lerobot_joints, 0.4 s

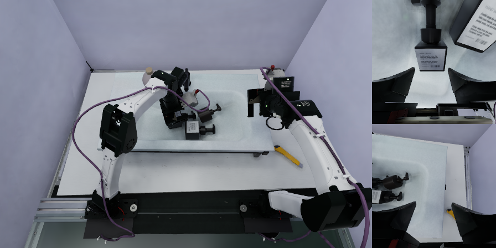R joints 6 73 71 -43 5 -2, 337 -289 224, 73 -3 -68, 6 -99 10, 95. L joints -32 128 117 -72 5 43, 385 89 88, 8 -15 -99, -96 -29 -4, 95. Camera -112 12 854, 51 0 -86, 0 -100 0
{"right_j1.pos": 5.7, "right_j2.pos": 72.6, "right_j3.pos": 70.6, "right_j4.pos": -43.2, "right_j5.pos": 5.4, "right_j6.pos": -2.0, "right_grip.pos": 100, "left_j1.pos": -32.1, "left_j2.pos": 128.3, "left_j3.pos": 116.8, "left_j4.pos": -71.6, "left_j5.pos": 4.8, "left_j6.pos": 42.9, "left_grip.pos": 99}

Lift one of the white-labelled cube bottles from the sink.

{"right_j1.pos": 5.7, "right_j2.pos": 72.6, "right_j3.pos": 70.6, "right_j4.pos": -43.2, "right_j5.pos": 5.4, "right_j6.pos": -2.0, "right_grip.pos": 100, "left_j1.pos": -32.4, "left_j2.pos": 128.6, "left_j3.pos": 114.4, "left_j4.pos": -69.2, "left_j5.pos": 4.0, "left_j6.pos": 41.4, "left_grip.pos": 99}
